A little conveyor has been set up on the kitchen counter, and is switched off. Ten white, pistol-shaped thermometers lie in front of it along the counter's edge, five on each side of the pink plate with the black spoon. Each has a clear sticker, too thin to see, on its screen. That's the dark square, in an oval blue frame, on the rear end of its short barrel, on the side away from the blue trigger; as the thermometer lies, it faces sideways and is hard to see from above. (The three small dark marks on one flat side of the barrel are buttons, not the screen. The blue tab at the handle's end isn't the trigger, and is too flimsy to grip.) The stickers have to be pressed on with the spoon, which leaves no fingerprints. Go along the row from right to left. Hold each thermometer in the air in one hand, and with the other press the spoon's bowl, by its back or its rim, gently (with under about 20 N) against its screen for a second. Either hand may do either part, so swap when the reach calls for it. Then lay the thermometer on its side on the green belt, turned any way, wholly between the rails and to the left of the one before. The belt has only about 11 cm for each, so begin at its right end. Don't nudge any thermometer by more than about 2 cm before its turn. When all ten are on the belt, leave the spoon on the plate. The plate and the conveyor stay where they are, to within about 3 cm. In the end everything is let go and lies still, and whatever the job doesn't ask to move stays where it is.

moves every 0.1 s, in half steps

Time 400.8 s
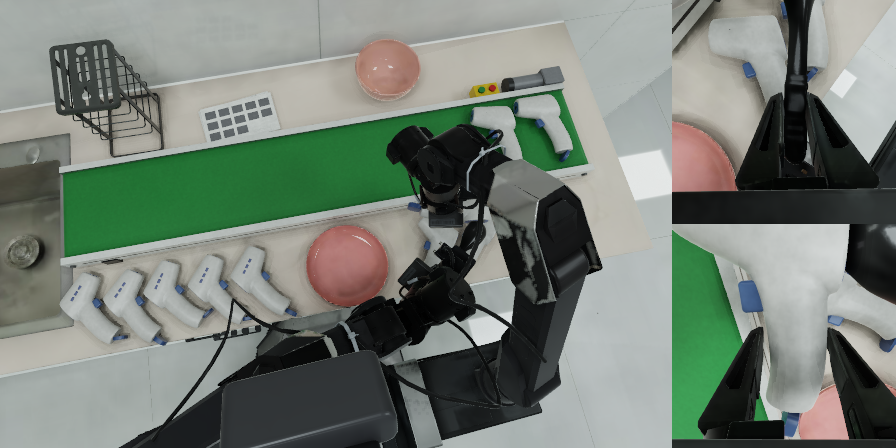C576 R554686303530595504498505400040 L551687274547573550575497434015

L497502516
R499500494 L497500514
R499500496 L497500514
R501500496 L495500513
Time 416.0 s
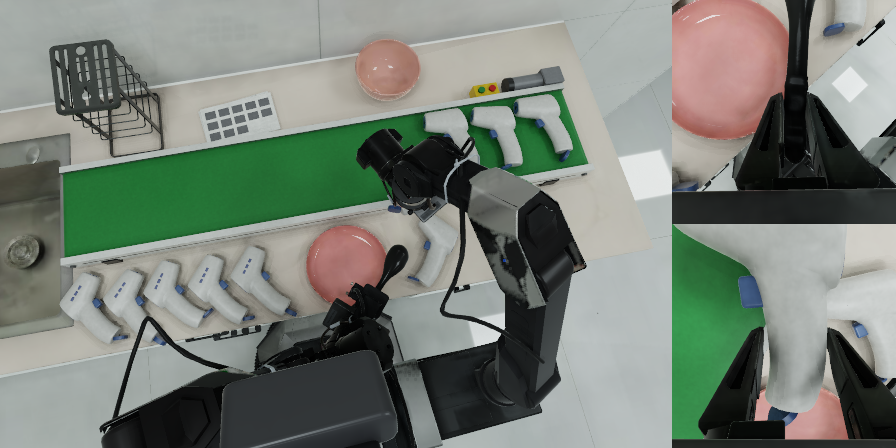C576 R541686312524594526569503428039 L515688259536573557586497449015

R511500564508436500490 L411506468
R511500562506436501490 L434504474497500503490
R509500563506434499490 L452504477
R511500564506434499490 L477504483
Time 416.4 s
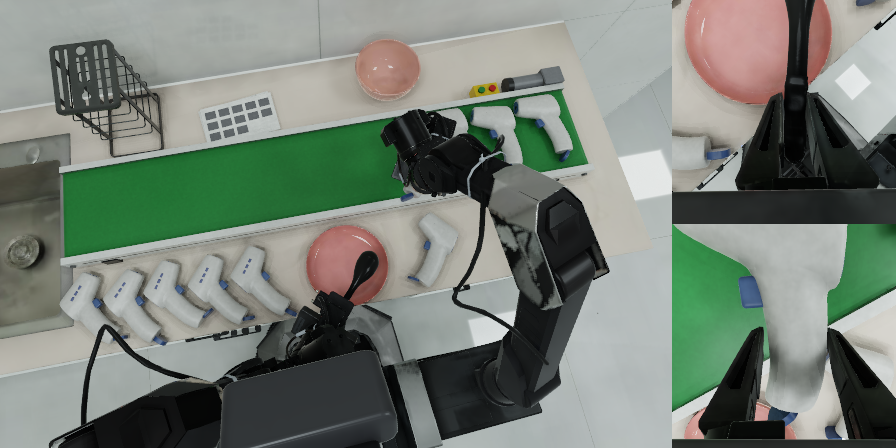C576 R542687323508593536596502472039 L503689256535574557587498450015

R509500563506436501490 L490504488
R513502564508436500490 L500502490
R512506566508436500490 L500502490
R512526558506448499490 L500502490
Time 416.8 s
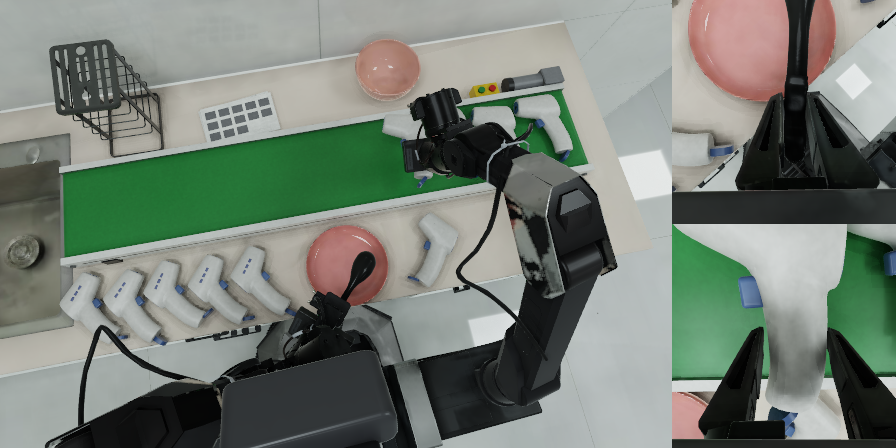C576 R543688333490592538598502520039 L503689256535574557587498450015

R513546554504458499490 L500502490
R511552533502478500490 L500502490
R510548519 L502500492
R507532508 L501500496
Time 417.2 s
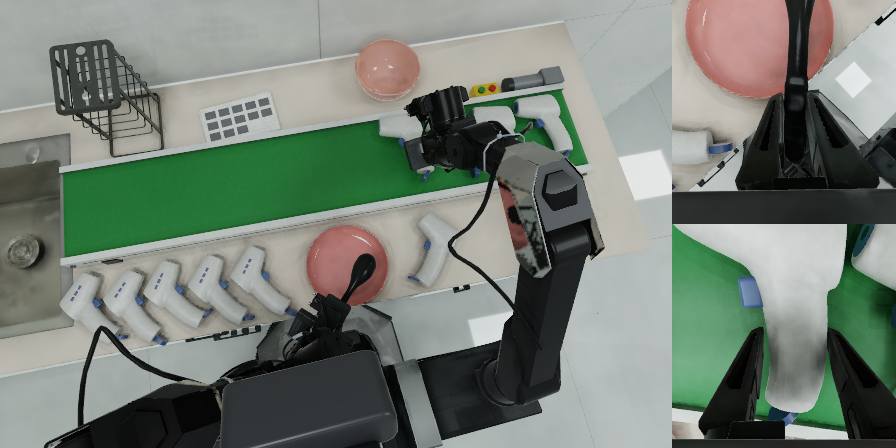C576 R544696338485592537594502534039 L503689255535575557586498450015

R503522505
R503510507502500498522
R504504509504500499522
R502500509504500501519
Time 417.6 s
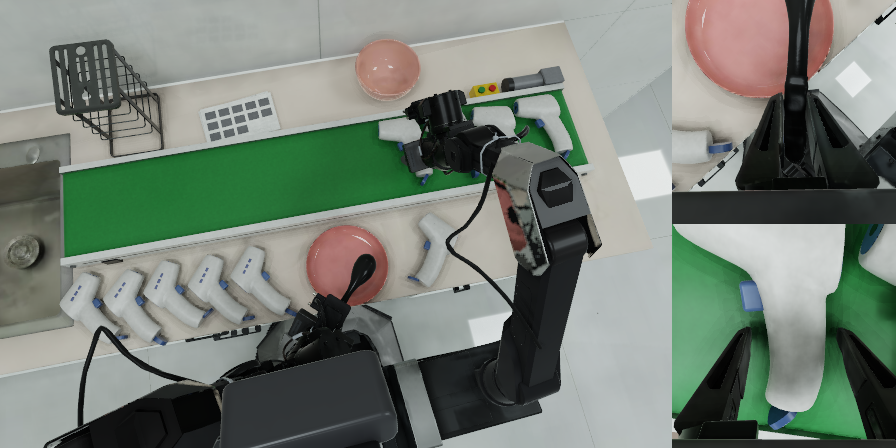C576 R544699338485591537594502534058 L503689255535575557586498449015

R503500505
R505500505
R505500505
R503500505
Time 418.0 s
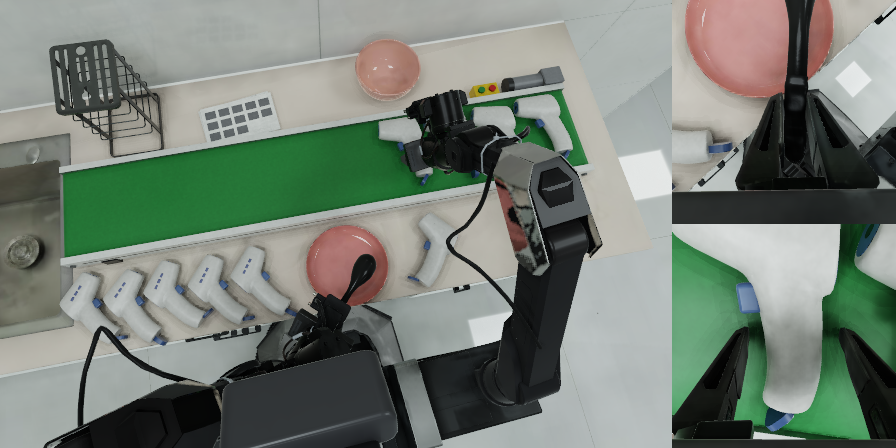C576 R545699339485591538594502534060 L503689255535575556586498449015

hold
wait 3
R500478500
R500456500
R504442472502512500500
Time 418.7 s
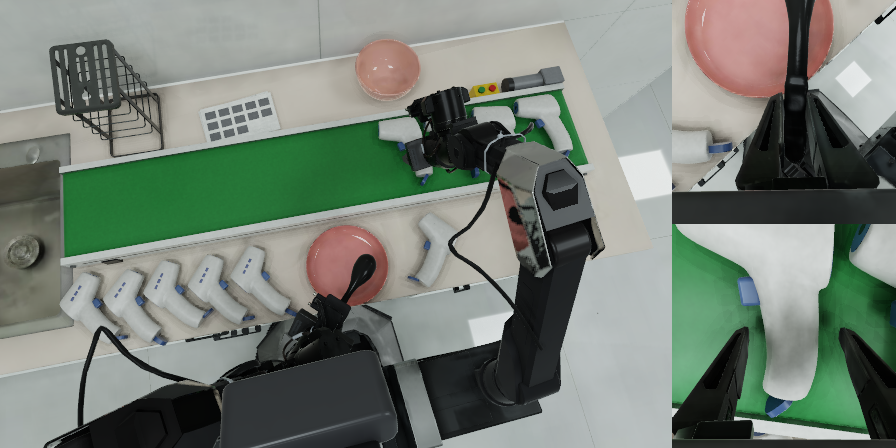C576 R546695338486592538595502532060 L503689255535575556586498449015

R506438442504526501500
R509464400500536498500
R508488377500540498500
R511502365500542498500
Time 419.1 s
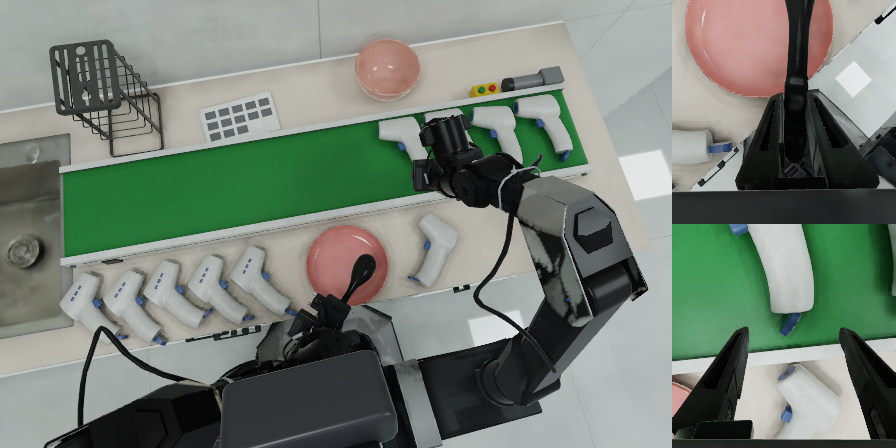C576 R549690320498591541600501503060 L503689255535575556586498449015

R513506364498542500500
R513504366500542500500
R514504368500544498500
R511504382498536498500
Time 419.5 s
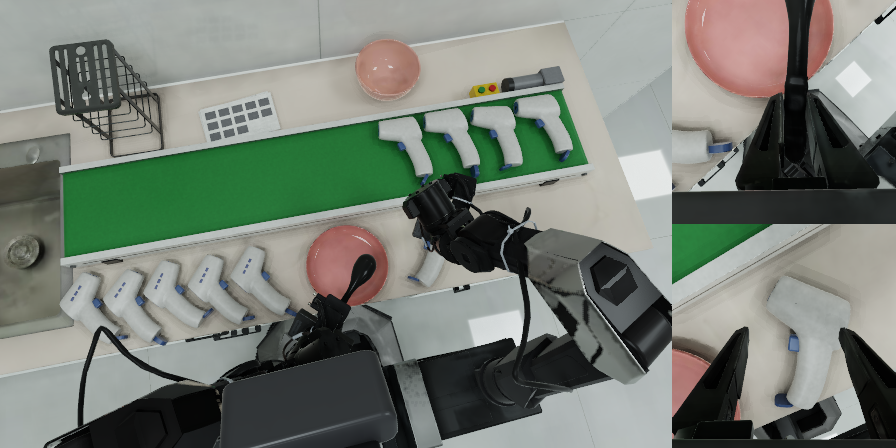C576 R551691295511591540595502468060 L503689255535575556586498449015

R510504396498528498500
R505502428500518498500
R503502447498510498500
R502500474
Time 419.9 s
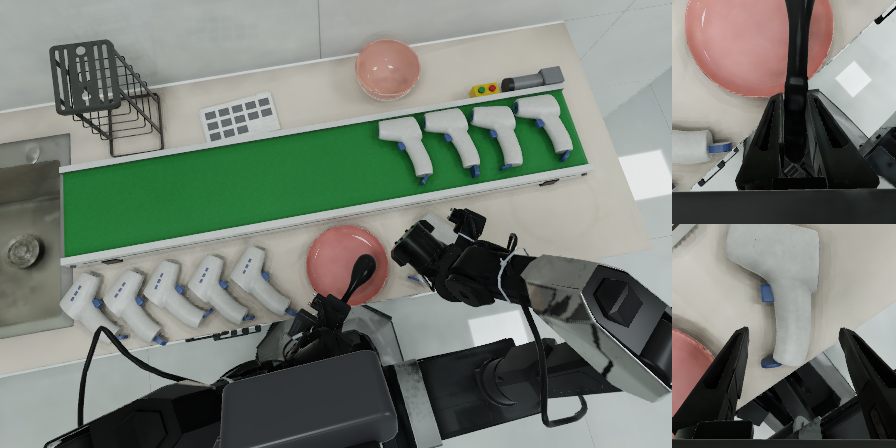C576 R553692282517591537590501455060 L503689255535575556586498449015

R500498490
hold
hold
hold
R500526500
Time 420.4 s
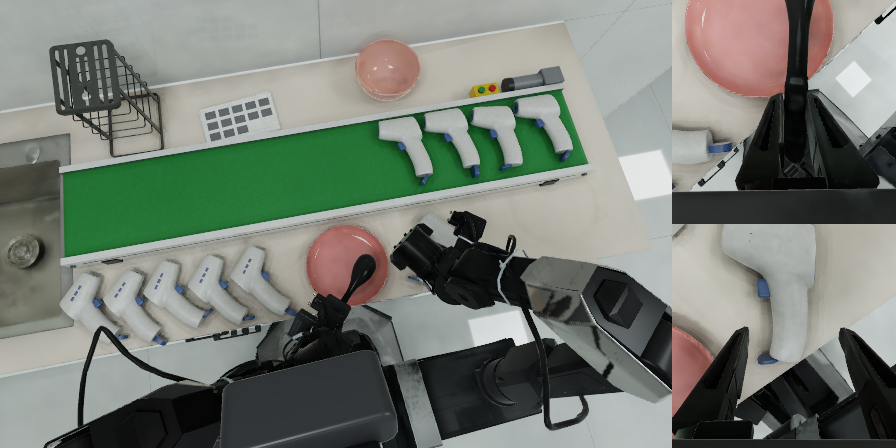C576 R552692281517591537590501456060 L503689255535575556586498449015

R502552502
R506574499
R507580497
R507570497
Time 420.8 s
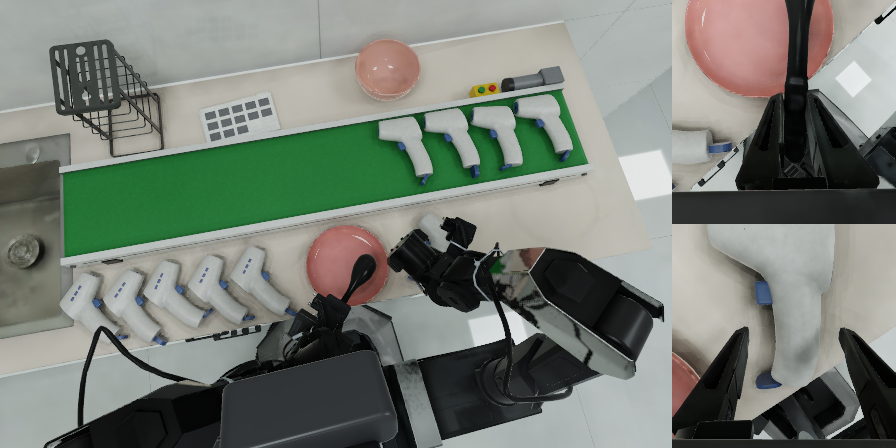C576 R552704282516591538590502456060 L503689255535575556586498449015

R507558495
R505538495
R505528495
R502514498498498500460
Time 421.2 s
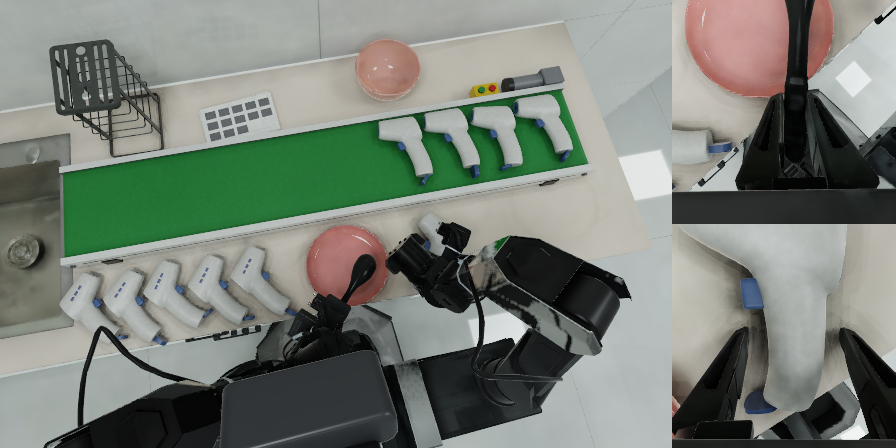C576 R553711282517591538590501456053 L503689255535575556586498449015

R502506498498498500460
R502504498498500500460
R502502498498500500462
R502502498498500500462
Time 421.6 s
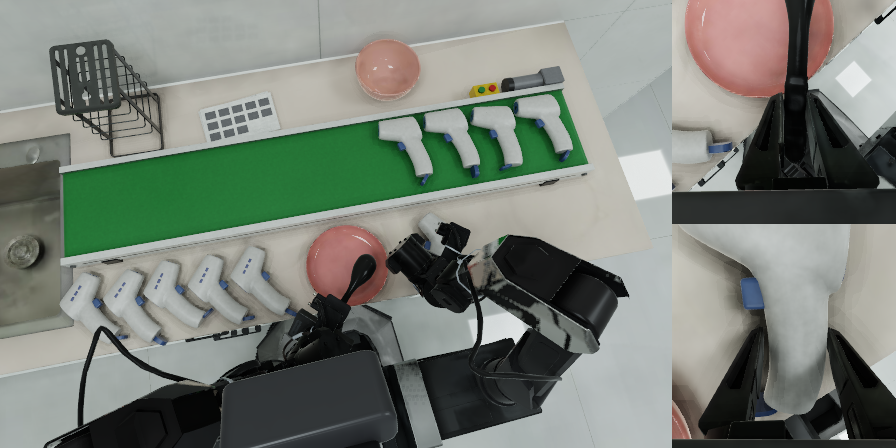C576 R553711282517591538590501457039 L503689255535575556586498449015

R502502498500500500462
hold
hold
hold
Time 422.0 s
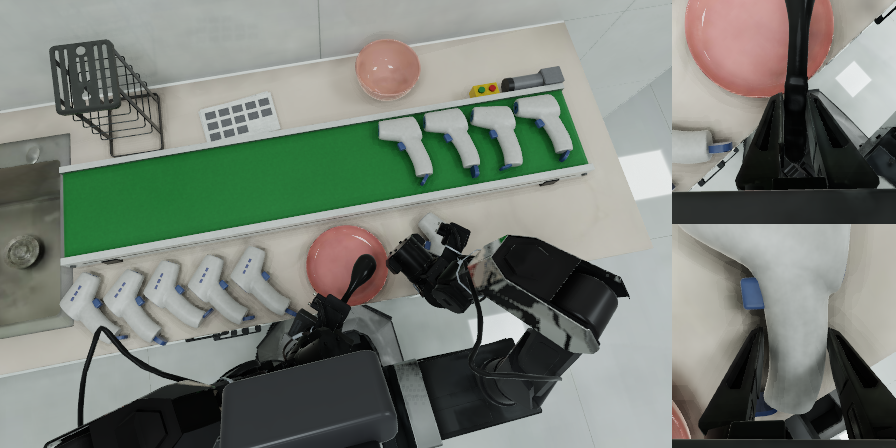C576 R553711282517591538590501457039 L503689255535575556586498449015

hold
R500476500
R500450500
R494418511502506502490
R480398526505512507490
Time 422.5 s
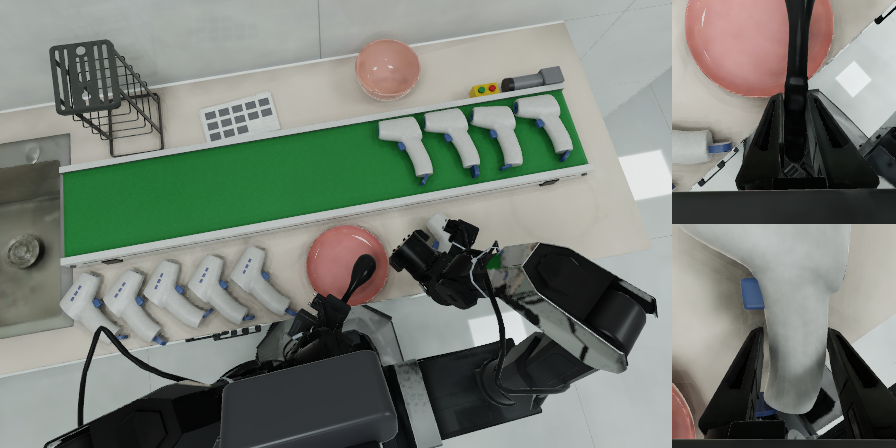C576 R555703281521592534589497454039 L503689255535575556586498449015

R461414547503538513490 L528496494500502500490
R448436562503560515490 L556492486500506500490
R443456567499566514490 L596496490500506498490
R444466562497566512490 L615502498
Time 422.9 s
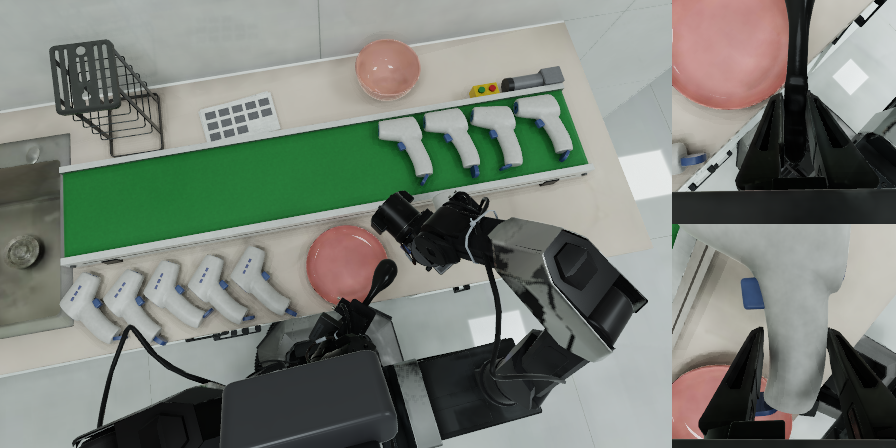C576 R547691290525594523562503422039 L515688253537575555585498447015

R445468556497564512490 L625508509
R444468549497562512490 L625510517500496498490
R451470539497556512490 L596508537500490498490
R454474531498548510490 L569506552500488500490
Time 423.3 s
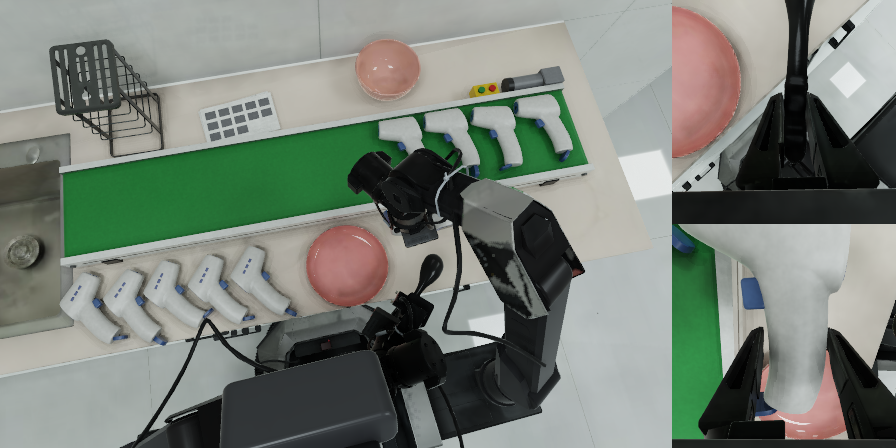C576 R538686297525596509523503403039 L535690257535576556586498449015

R467480521498534508490 L534500552500488500490
R474486515501524506490 L512496548502490498490
R486492507502512502490 L500498527502494498490
R493494505 L499500512
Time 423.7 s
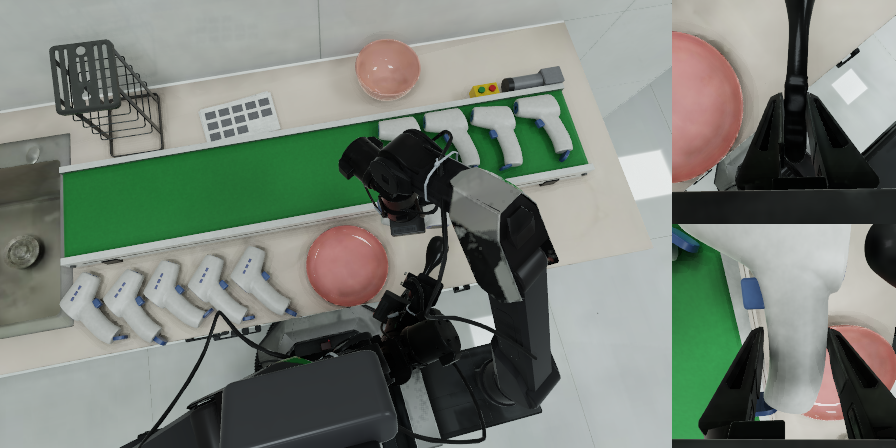C576 R534684299524597504509502400039 L538690263532575558589498454015

R495494503 L499502504
R495494503
R495494503
R495494503
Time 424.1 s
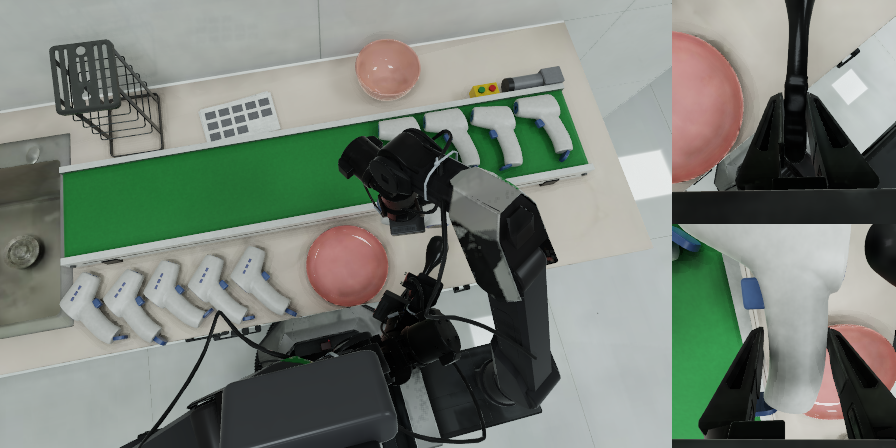C576 R534684299524597504509502400039 L538690264532575558589498454015

R496496501
hold
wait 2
L494488511
L487478522
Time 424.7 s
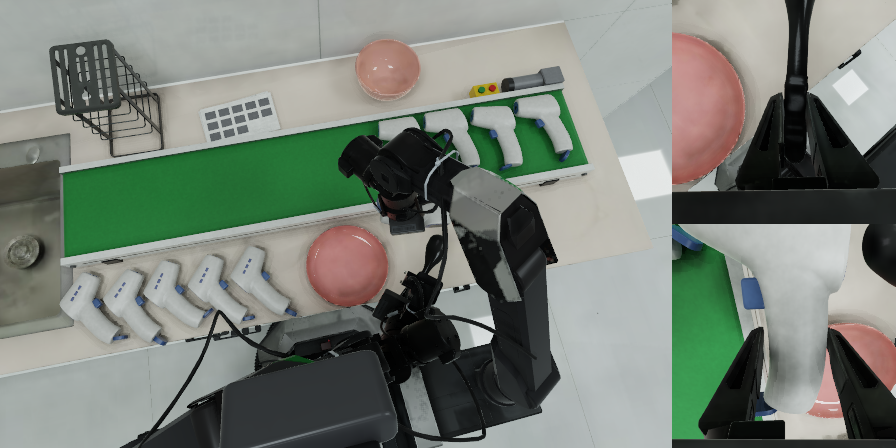C576 R534684300523597504508502400039 L537689265532575558589498454015

L489482524
L494488519
L499496512
L497500512
